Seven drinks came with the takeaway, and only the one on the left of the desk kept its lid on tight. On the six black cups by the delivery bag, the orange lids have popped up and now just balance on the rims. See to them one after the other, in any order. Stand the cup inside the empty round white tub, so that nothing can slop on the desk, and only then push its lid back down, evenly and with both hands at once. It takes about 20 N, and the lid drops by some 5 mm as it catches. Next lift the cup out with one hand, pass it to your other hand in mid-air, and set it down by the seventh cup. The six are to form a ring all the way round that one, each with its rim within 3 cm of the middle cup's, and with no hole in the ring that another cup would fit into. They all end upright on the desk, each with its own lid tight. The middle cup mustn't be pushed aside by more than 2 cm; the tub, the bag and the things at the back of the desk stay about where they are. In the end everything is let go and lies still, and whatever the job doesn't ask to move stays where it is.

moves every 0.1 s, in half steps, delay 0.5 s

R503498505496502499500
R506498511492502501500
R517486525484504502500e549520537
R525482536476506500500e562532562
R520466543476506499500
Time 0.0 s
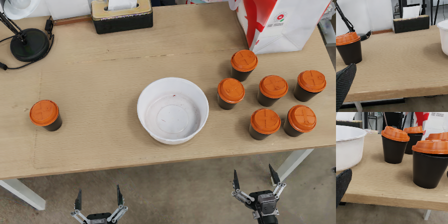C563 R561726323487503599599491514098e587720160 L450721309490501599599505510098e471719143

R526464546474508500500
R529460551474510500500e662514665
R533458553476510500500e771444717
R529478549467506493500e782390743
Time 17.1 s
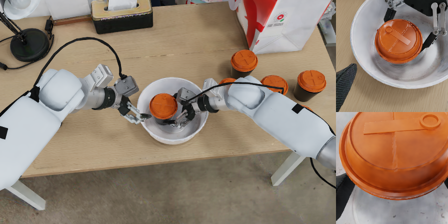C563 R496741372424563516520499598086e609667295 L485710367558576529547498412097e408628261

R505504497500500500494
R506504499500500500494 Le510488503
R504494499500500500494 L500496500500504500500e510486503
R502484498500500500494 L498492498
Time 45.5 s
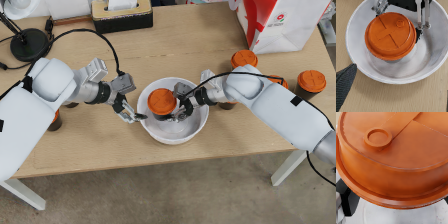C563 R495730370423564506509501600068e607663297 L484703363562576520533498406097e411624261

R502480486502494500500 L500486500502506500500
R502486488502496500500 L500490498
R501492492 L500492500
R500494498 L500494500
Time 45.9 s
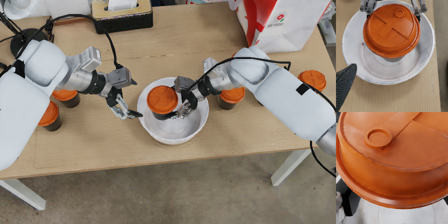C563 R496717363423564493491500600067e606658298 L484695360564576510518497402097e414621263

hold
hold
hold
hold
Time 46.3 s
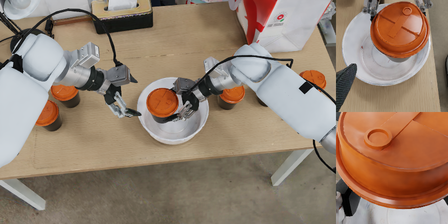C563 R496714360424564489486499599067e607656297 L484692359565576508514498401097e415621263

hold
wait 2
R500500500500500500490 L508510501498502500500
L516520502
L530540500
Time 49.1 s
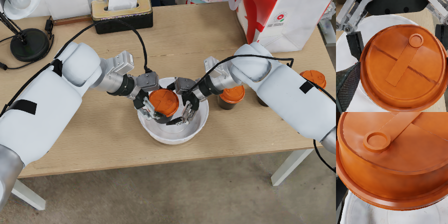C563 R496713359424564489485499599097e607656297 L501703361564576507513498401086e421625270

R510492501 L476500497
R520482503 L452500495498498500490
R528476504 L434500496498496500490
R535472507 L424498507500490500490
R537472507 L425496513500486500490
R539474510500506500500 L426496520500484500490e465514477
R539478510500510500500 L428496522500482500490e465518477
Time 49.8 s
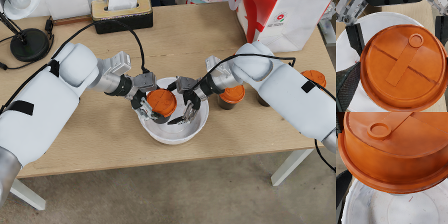C563 R497712360424564489485499599098e608655297 L498703361565576507513498401086e420625269

R541486508500514500500 L432498522500480498490
R542490506500518500500 L430500522500480498490
R540496504500520500500 L428500522500482500490
R538500504500522500500 L428500522500480500490
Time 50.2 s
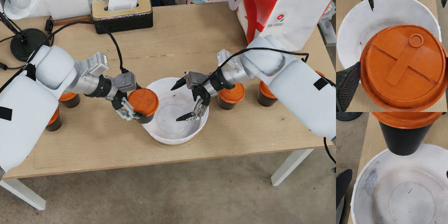C563 R504707360424564489486499599098e612653295 L485703362564576511520498402086e414626266

R536506503500522500500e548516465 L430500522500480500490
R532510501500522500500 L428500520500482500490
R530514500500522500500 L428500522500480500490e480518487
R529516498498522500500 L428502522500480500490e480520487
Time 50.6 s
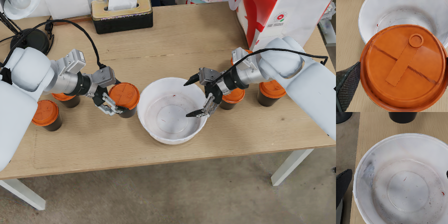C563 R513704363423564500499499600098e621652290 L469702368562576520534498406086e409629262

R530514500498522500500 L430500520500482498490
R531516498500522500500 L430500522500480500490
R530514500500524500500 L430500522500480500490
R529516498498522500500e529490470 L430500520500482498490
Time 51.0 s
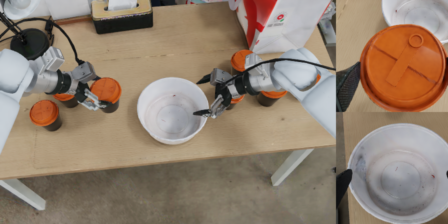C563 R519705364424564512515499599098e629654284 L457702372559576528545498411086e406630259

R529516498498522500500e524486471 L426502520500482500490
R532514501500522498500 L426502520498480500490
R530512500500522500500 L430502520498480500490
R530516500500522500500 L430502520500482500490
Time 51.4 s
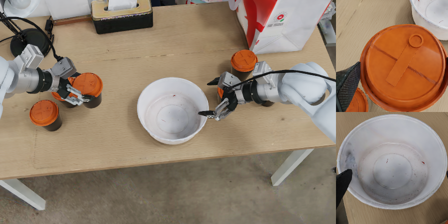C563 R526707366428564527534499594098e636656277 L441702377554576536558498418086e403633257

R531518498498522500500 L432502520500482500490
R529516498498522500500e515488478 L430502522500480500490
R528514500500522500500e513484480 L432502522500480500490
R530512502500522498500 L432504520500482500490
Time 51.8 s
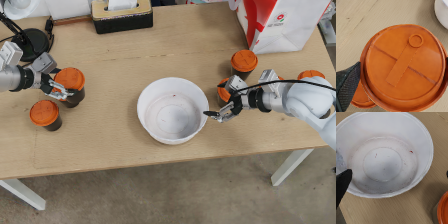C563 R532709367433563539550499587098e641655271 L426701382549576543568498427086e403634257

R530512500500522500500 L432506520500482500490
R528516500498522500500 L432508520498480500490
R528518500498522500500 L439522519498478500490
R528514500500522500500e505490491 L445534518500478500490
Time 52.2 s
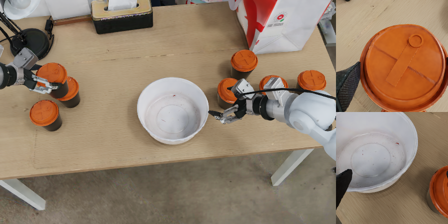C563 R537711368440563548562500578098e644655267 L414701386543576549576498435086e403636259

R528514500500522500500e505488491 L458552512500478500490
R530512500498522498500 L466560509500478498490
R528512502498522500500 L479568505498482498490e487538492
R526514502500522500500 L484572502498484500490
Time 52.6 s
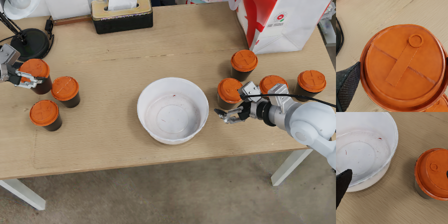C563 R544713369449563558575499566098e647655263 L399702390536576554585498447086e405640262

R514512498500512500500 L496544501500490498490
R511512496498510500500 L496538497498492498490
R518510501498514500500 L492538503500490498490
R514510500500512500500e497490504 L494544499498492498490
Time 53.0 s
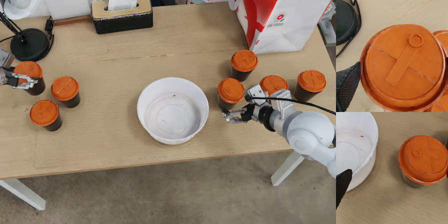C563 R550715370460563566585500552098e648654262 L390712394526576560592499461086e404645262

R506508499500506500500e497488504 L496530497
R506506499500504498500 L496520499500496500490
R508504501500506498500 L500518502
R504506499498506500500 L502522498
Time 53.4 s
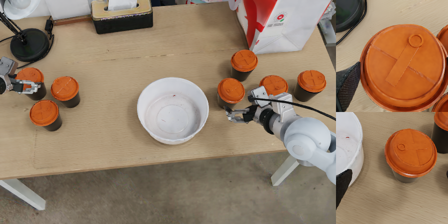C563 R554716370468564570591500542098e648654261 L388721395521576562595499469086e403650261

R502506498500506500500 L498520498
R502504498 L498510500e504494503
R499508496 L498510502500498500490e503492505
R501508496498502500500 L496512499
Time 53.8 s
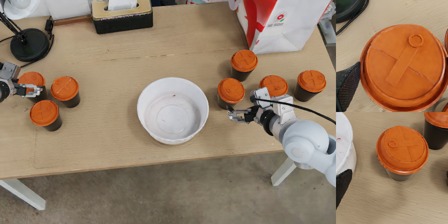C563 R557717371473563573593499536098e648653262 L387728395519576562596498473086e403653261

R503508496 L498510500
R500508498 L500510500
R500506498 L498508498
R500506498e497492504
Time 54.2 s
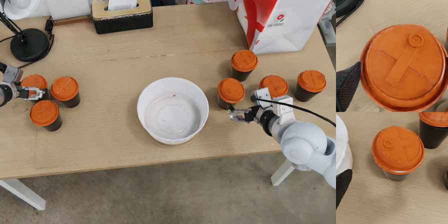C563 R557717371475563574594499533098e647653262 L387731394519576562596497474086e403654262

R500504498e497492504
hold
hold
hold
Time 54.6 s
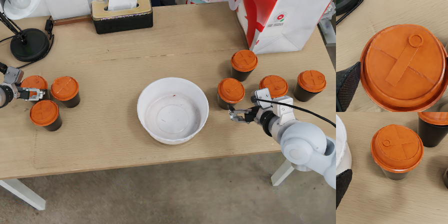C563 R558717371475563573595499532098e647653262 L386732395518576562597498474086e404654262

hold
hold
hold
hold
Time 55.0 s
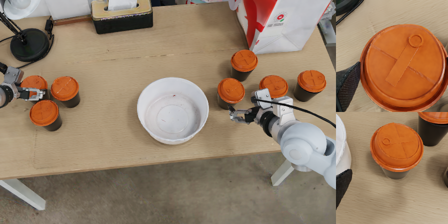C563 R558718371475563573595499532098e647652262 L386732395518576562597498474086e404654262

hold
R499512506500502500495 L500502500500500500514
R496524512500502500495 L500502500500500500513
R495548520498500500494 L500502500500500500510
R494562527498500500494 L502496502
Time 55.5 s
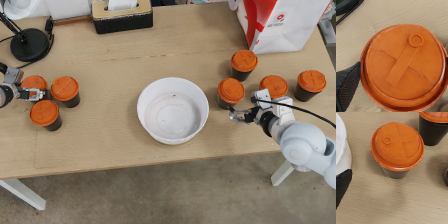C563 R558718371475564573595499532098e647652262 L386732395518576562596498474086e404654262

R496570530498500498494 L500492500
R494570527498500498495 L498490500
R491564531 L495484495
R489560535 L495480491
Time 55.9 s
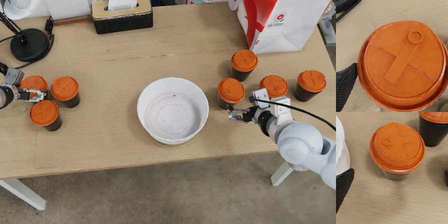C563 R557720373476563574595500532094e646653264 L386733394518576562596498474095e403654262

R491550537e474530528 L494476489
R491544533e476530525 L494474489e490472486
R492532527 L494474489e490470486
R493522521 L492472489
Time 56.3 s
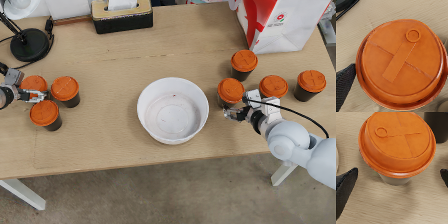C563 R555734380476563574595499532087e641656272 L387733393519576562596498474097e402653261

R498510512500500500495 L492468489
R500504502500500500495 L492466487
R500500498500500502494 L492460487
R501500496500500502494 L494456485
